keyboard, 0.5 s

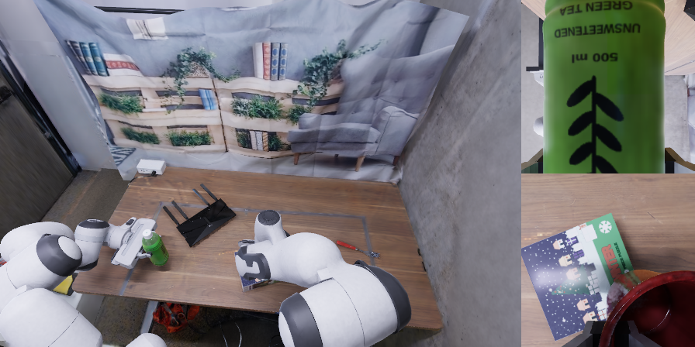R 35 986 479, 0 100 0, 100 0 -8, 5. L -402 969 522, 97 1 -23, 23 1 97, 60. Camera 1144, 1 73 69, 100 -1 0

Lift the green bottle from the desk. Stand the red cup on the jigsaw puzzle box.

R> a50 f10 w25 x5 L> d53 r5 w25 e2 x41
